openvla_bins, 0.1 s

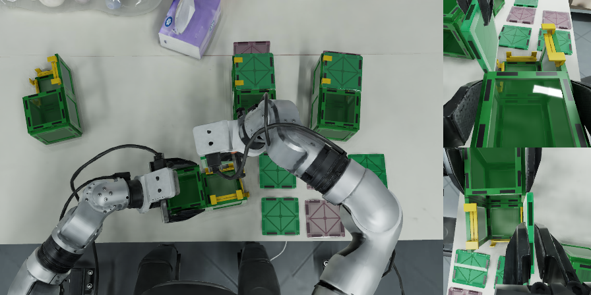R -3 14 759, -47 32 83, -19 -95 25, 6. L -49 74 786, 87 -5 49, 19 96 -22, 81. Camera 860, 0 -24 -97

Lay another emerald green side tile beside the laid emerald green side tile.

128 128 128 128 128 128 0 128 128 128 128 128 128 198
